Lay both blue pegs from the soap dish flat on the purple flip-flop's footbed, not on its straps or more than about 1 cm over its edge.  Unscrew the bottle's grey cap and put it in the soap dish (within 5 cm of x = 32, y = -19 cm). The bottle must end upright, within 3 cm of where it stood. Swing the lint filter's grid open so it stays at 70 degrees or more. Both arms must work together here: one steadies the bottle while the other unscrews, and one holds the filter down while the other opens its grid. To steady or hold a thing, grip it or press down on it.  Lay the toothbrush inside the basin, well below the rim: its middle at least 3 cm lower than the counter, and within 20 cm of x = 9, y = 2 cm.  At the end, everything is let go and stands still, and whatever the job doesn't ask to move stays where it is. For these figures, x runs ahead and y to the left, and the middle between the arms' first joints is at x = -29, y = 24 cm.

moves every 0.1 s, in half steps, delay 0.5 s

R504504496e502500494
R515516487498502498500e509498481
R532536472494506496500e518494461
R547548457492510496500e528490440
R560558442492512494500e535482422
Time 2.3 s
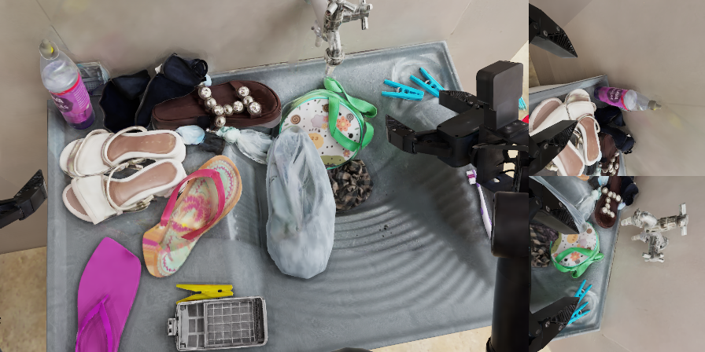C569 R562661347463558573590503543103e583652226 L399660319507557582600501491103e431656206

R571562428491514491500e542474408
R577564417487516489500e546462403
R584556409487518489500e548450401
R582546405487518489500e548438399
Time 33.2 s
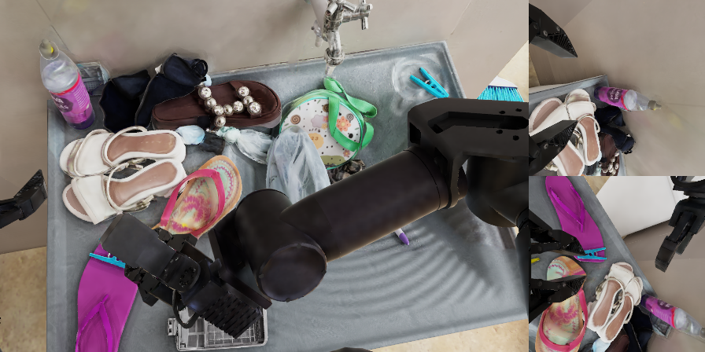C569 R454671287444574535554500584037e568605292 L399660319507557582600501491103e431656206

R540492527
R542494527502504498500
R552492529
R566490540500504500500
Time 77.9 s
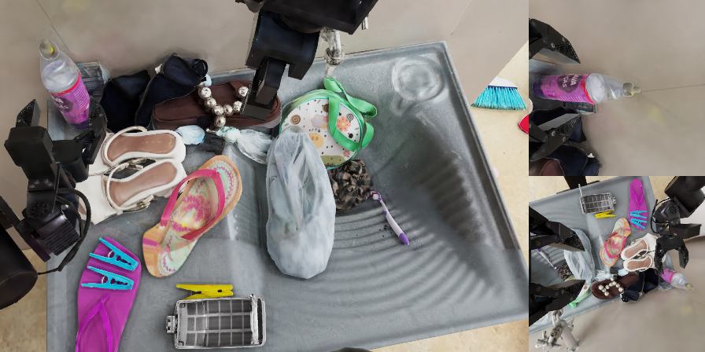C569 R498611322479597515518489598052e575533277 L412663355484520597598513514088e387595246

L498504506500500502460
L498502500498500502460
L500502500498500500472
L500502500500500500472
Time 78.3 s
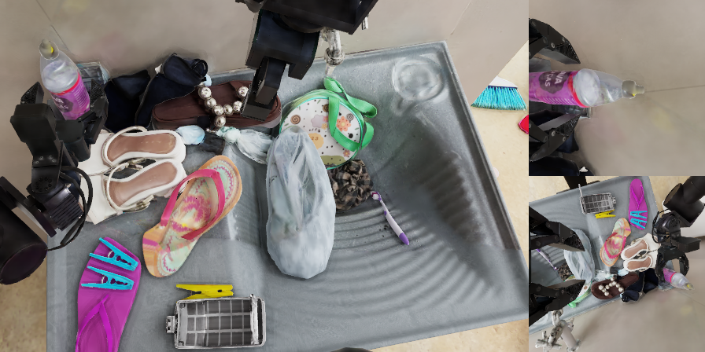C569 R498611322479597515518489598052e575533277 L411665365484520597598513514088e390597250

L500502498500500500472
L500484498
L500464496
L496436496
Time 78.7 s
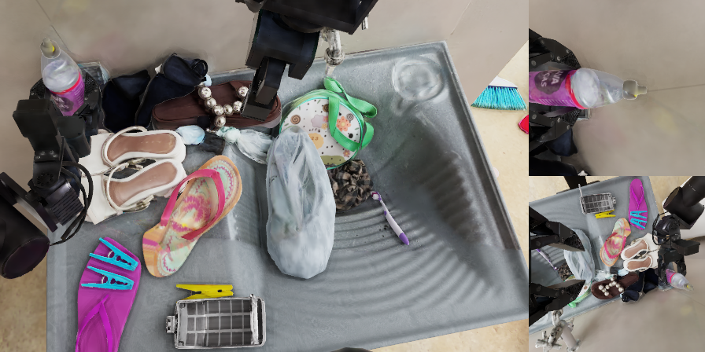C569 R498611322479597515518489598052e575533277 L411665366484520597598514514064e391598251

L494418500
L494424502
L494438502
L494464502
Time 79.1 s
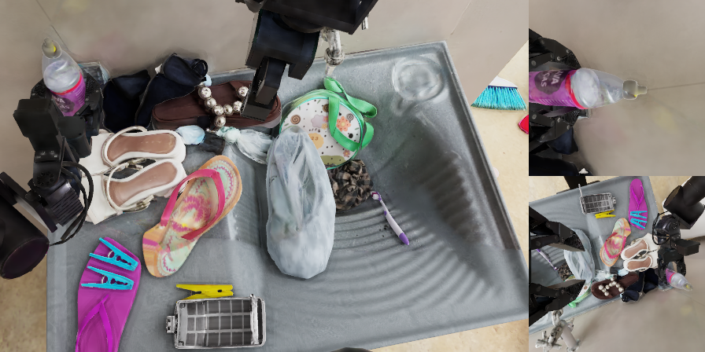C569 R498611322479597515518489598052e575533277 L411662365484522596598514513064e389594250

L494482502
L494492502
L496494502
L496494502
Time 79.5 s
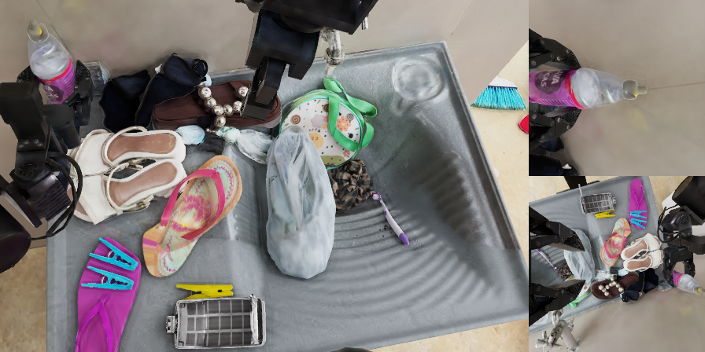C569 R498611322479597515518489598052e575533277 L411652364484521596598514513064e386589248

L496494502
L498494502
L498496500
hold
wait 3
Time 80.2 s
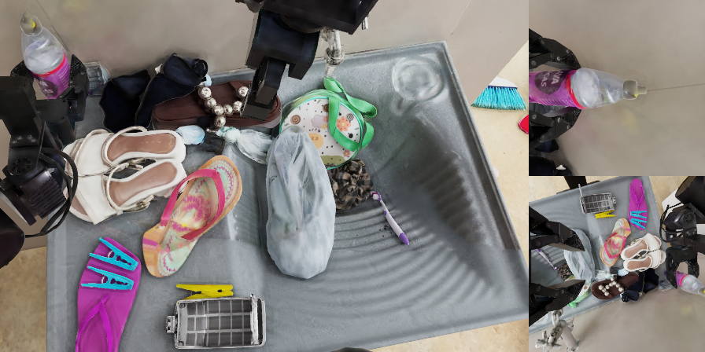C569 R498611322479597515518489598052e575533277 L411650364484521596598514514064e385587246

L510492475500504500490
L517484449500508500490
L520482435500510500490
L520480435500510500490
L522480435498510500490
L513484457
L524486463502508500490
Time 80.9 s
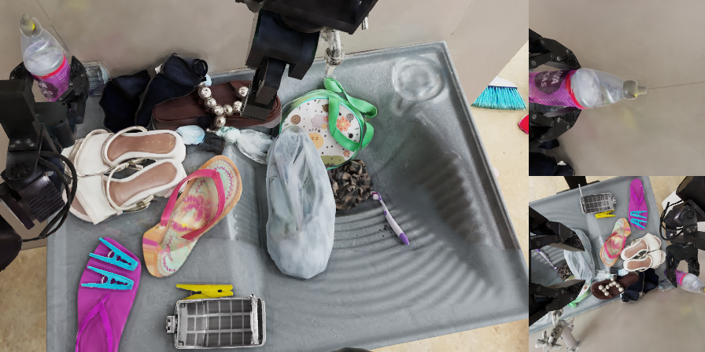C569 R498611322479597515518489598052e575533277 L414647358488520597599514509064e382585242

L545490459502512502490
L553496451500514502490
L534496468500508500490
L539502480500508500490
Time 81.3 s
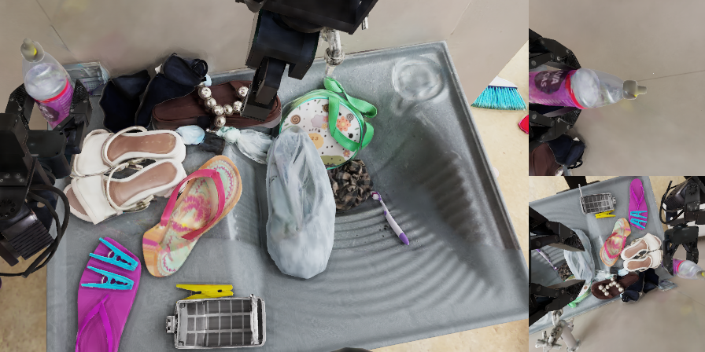C569 R498611322479597515518489598052e575533277 L418644348493521598599514504064e378583234

L559504484500512502490
L577508479500516504490
L553506485500512502490
L555510491500510502490
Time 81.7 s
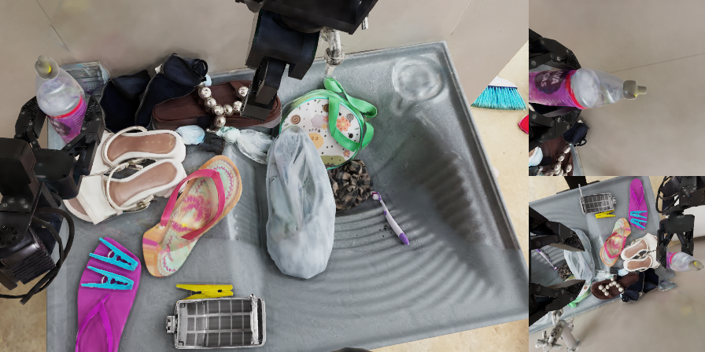C569 R498611322479597515518489598052e575533277 L426642340501519598599515496064e377582231

L566510494502512502490
L583512493502516502490
L555512493500510502490
L555510493500512502490
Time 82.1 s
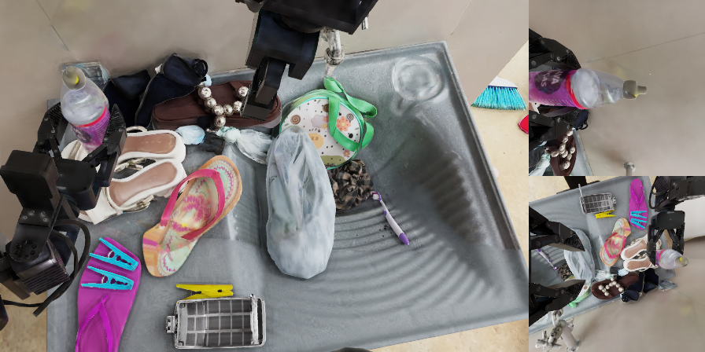C569 R498611322479597515518489598052e575533277 L437643337509519598598516488064e378583234

L566510494500514504490
L579512493500514504490
L557508494502510502490
L557510494502512502490
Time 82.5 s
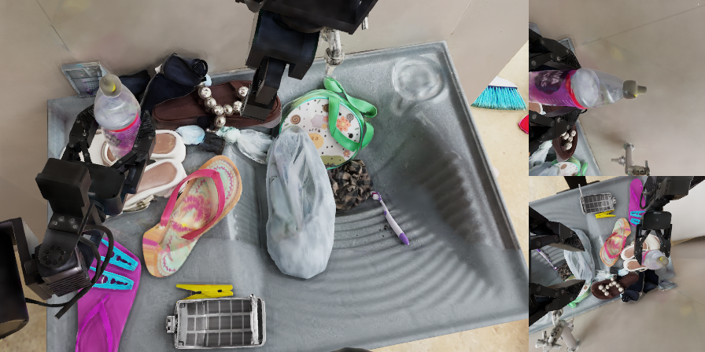C569 R498611322479597515518489598052e575533277 L449644336516517597597518481064e381584241

L565512494500512504490
L579510493500514504490
L557508494500510502490
L553510493502510502490
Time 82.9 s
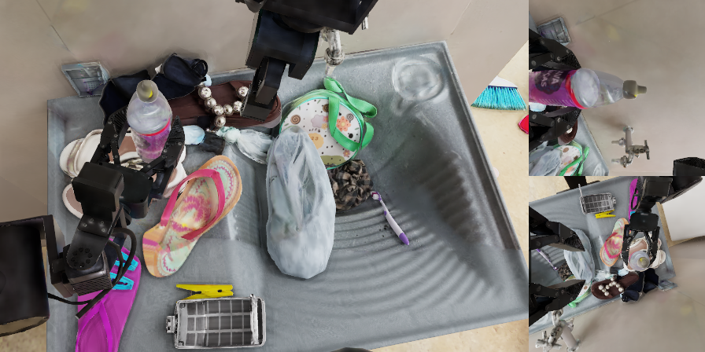C569 R498611322479597515518489598052e575533277 L462645335523517596594520474064e386585247

L557510494502512502490
L561510494500512502490
L548508495500510502490
L536508496500506502490
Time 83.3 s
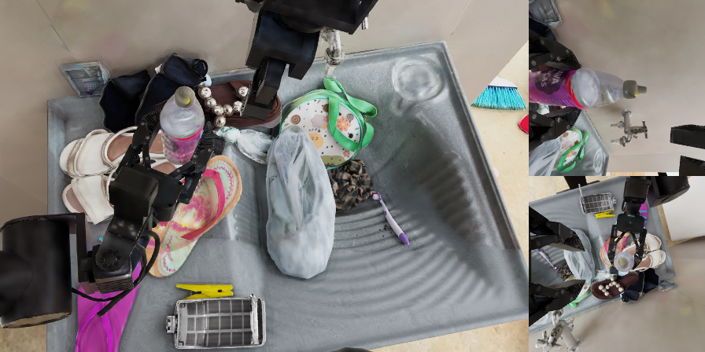C569 R498611322479597515518489598052e575533277 L474646334530517594592522467064e390586253

L530508496502506502490
L526506498
L522506497500504502490
L518504497
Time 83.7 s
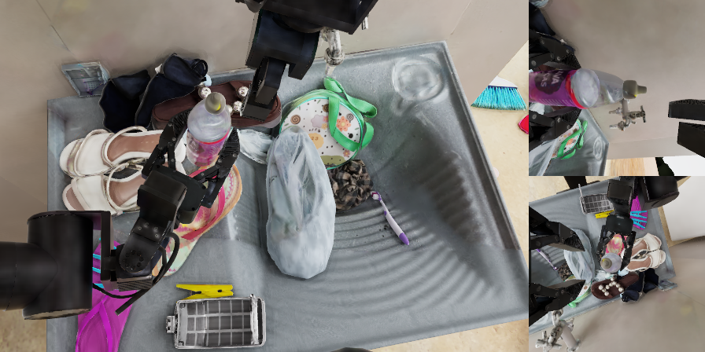C569 R498611322479597515518489598052e575533277 L483647333536516592589523461064e395588257

L516504499
L516504499500504500490
L518504497
L514504499
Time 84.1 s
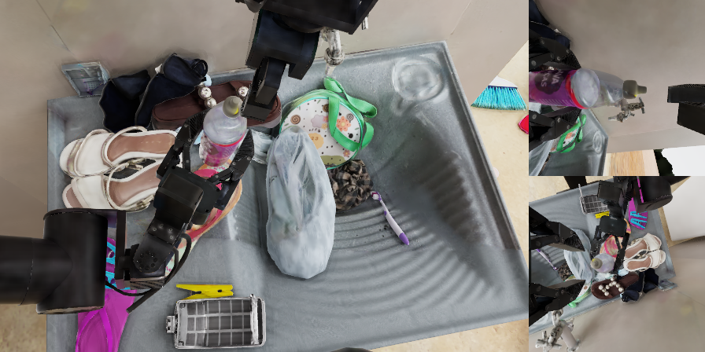C569 R498611322479597515518489598052e575533277 L488648333539516591588524458064e397589259

L510504499
L502504500
hold
hold
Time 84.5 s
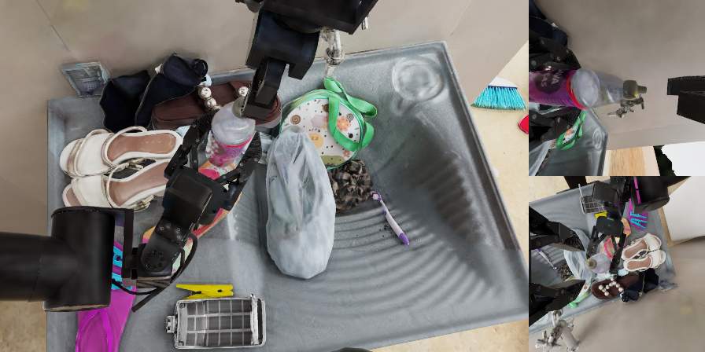C569 R498611322479597515518489598052e575533277 L491648332541516590587524457064e399589261

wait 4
R496518502
R494536502502500502500
R494548498
R496542498
R494532498
R494526498
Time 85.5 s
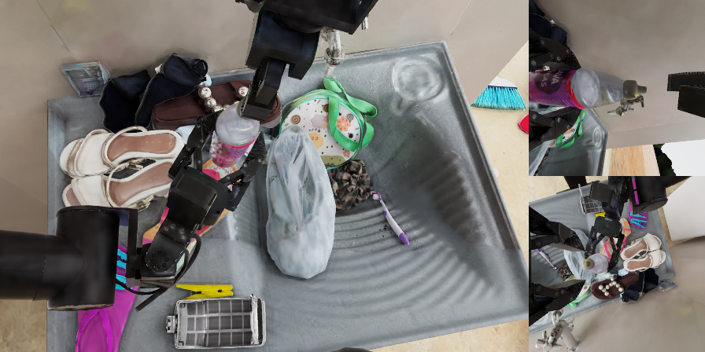C569 R498612323479597516518488598052e575534278 L492649332541516590587524456064e399590261

R496522498
R496520498
R496516498
R496516498
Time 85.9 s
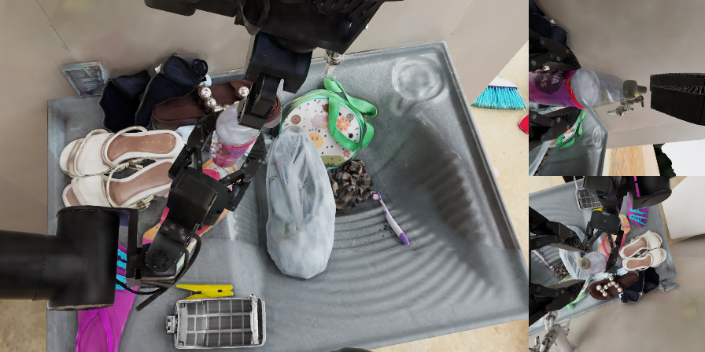C569 R497619323478596516519488597052e576536280 L492649332541516590587524456064e399590261

R496516498
R496518498
R496514498
R498510496500498500460
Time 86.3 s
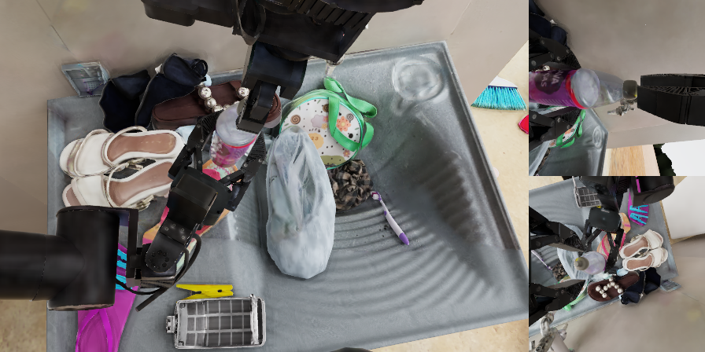C569 R496622324478596516519488598052e575538281 L492649332541516590587524456064e399590261

R498506496500498500460
R500504496500500500460
R500502500500500500474
R500502500500500500474
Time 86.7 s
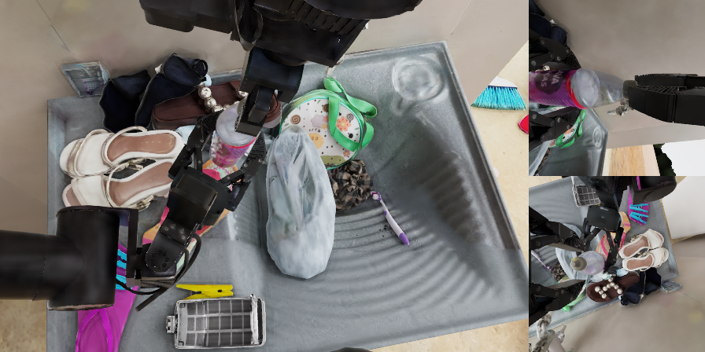C569 R495624324478596516518488598048e575538282 L492649332541516590587524456064e399590261

R500502500500500500474
hold
hold
hold
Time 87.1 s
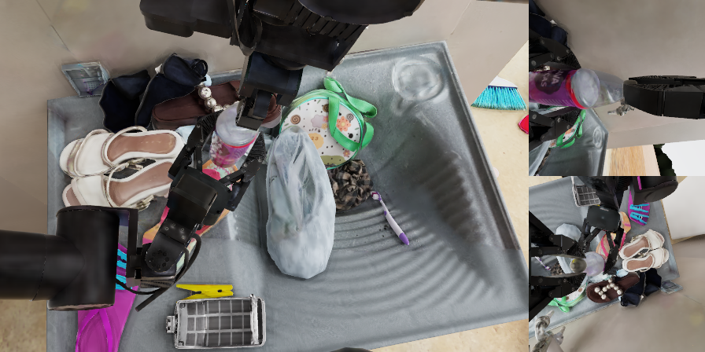C569 R495625323478596516518488598026e575539282 L492649332541516590587525456064e399590261

hold
R500502502506466494490
R500500500510454493490
R500500496515436489490 L502498498
R500500496511448491490 L504498498
R502502494515432489490 L504498498
R502502496521404483490 L504498498
R504502494523392481490 L504498496
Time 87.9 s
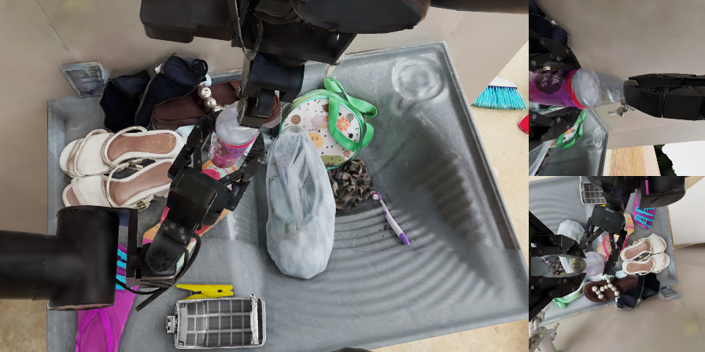C569 R495625324478596516500484599026e577539282 L492649333540516590587525457064e399590261

R504500494523392481490 L504498496
R504502498523394483490 L504498498
R502502500521396483490
R502504500521396481490
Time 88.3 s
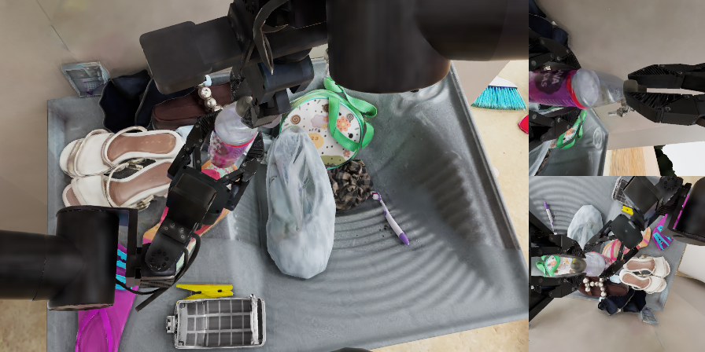C569 R495625324479596516446475581026e582540280 L491649333540516590587525457064e399590261

R502506502523394481490 L502496500
R502500500511442489490 L502494500
R504492500500488496490 L502494502
R504486500 L502494502
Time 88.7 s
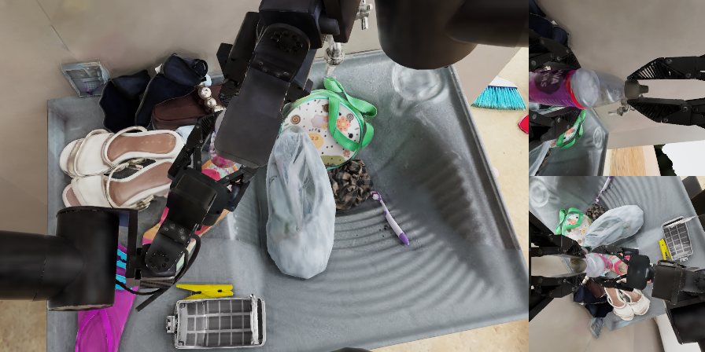C569 R495624323478596516403476511026e584542281 L492649332540516590587525457064e399590261

R506480500
R506478498
R504476498 L494508502
R504476498 L492510501
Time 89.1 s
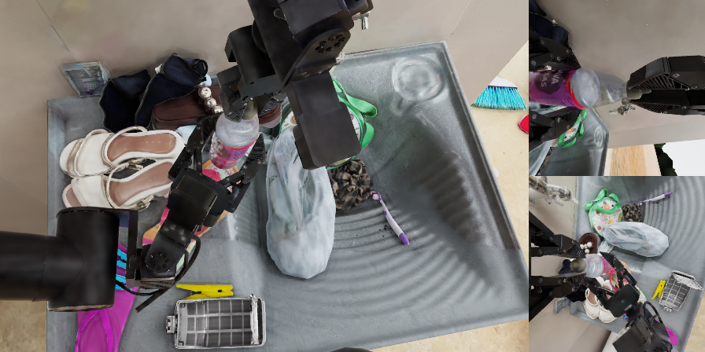C569 R495623323478596515408485465026e581544283 L492649332541516590586524456064e399590261

R504478498 L494510502
R502484502 L496508500
R500490502 L498506498
R498494502 L498504498
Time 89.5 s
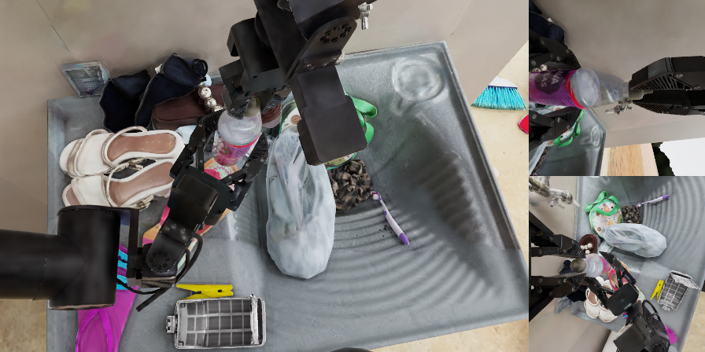C569 R496621322479597515407485465026e581543283 L493647332542515590586524456064e399589261

R498494502
R498494502
R498494502
R500496502
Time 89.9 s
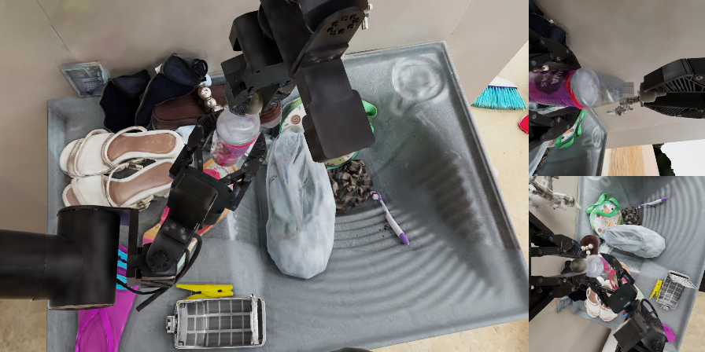C569 R497619322479597515408485465026e581542282 L492648332541516590587524456064e399589261

hold
hold
hold
R526504506502504498490 L476498502500496500490
R553512513504508496490 L452494505498492500490
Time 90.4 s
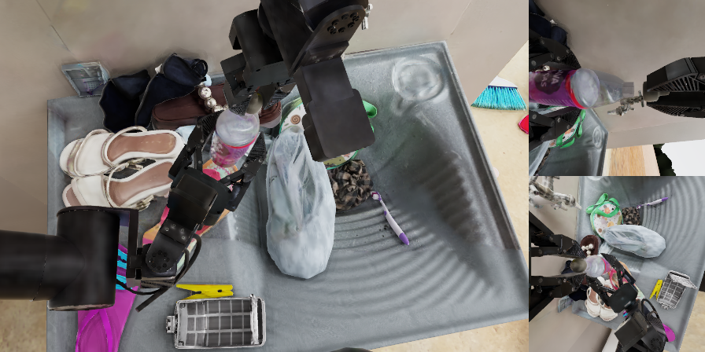C569 R497618322479597515408485465026e582542281 L492649332541516590587524457064e399589261

R569518516504510496490 L435492508498488498490
R571520515504510496490 L431488510500488496490
R573520515504510494490 L429490510498486498490
R548514507502506496490 L451492507498490498490
R546516509502506498490 L453490507500492498490
R557522516502508496490 L441490506500490498490
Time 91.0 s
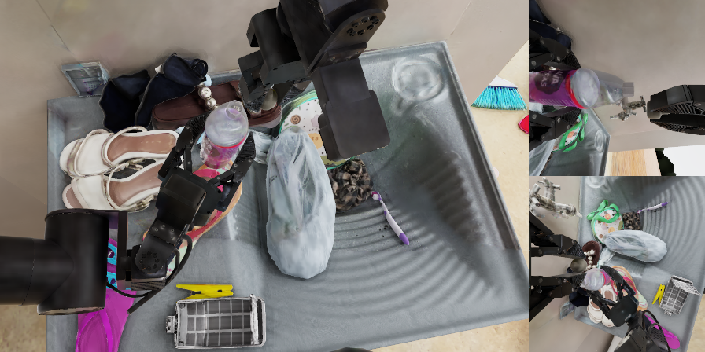C569 R505620325481596519406488469026e587542280 L485648333537517591589524460064e395588258

R569526518502512496490 L429490510500486498490
R546518509502508496490 L453490507500490498490
R543520511502506498490 L453492507498490498490
R553526519502506496490 L441490506498490498490
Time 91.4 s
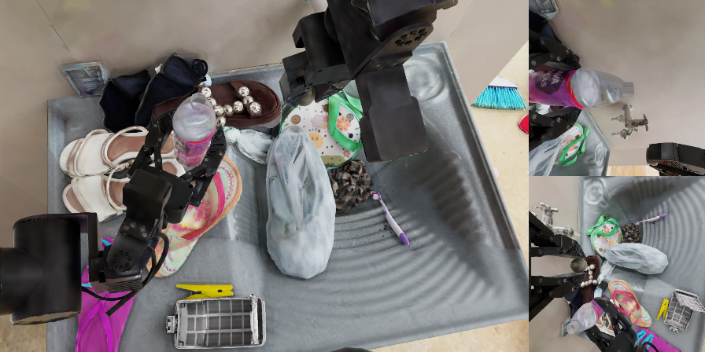C569 R516622328485596523404491473026e595545277 L474647334531517594591522466064e390587252

R565534522502510496490 L427490507498486498490
R541526513502506498490e524526494 L449490507500490498490
R539528512500506498490e522528495 L453490507500492498490
R547534519502506498490 L441490508500490498490
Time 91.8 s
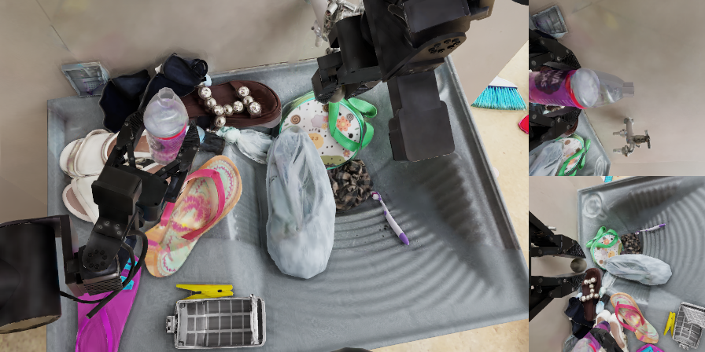C569 R527626331489596526402494479026e601548274 L463646335524518595594520472064e385586247

R558542526502508498490 L427488509500486496490
R539532514 L451490507500490498490
R537534516500504498490 L449490507500490498490
R543540525502506496490 L441490508498488498490
